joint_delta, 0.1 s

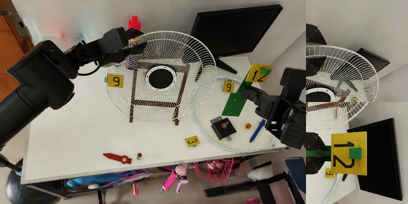R joints 9 -64 -45 -119 -118 68 -54, 471 -476 321, 76 -11 -64, -15 -99 0, 10. L joints -76 22 -59 -88 24 37 -24, 650 -118 378, 61 -72 -34, -74 -35 -58, 23. Camera 158 -11 893, 44 -20 -87, -15 -98 14

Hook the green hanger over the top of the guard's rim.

R500500500500500500500490 L500499496500499506500501
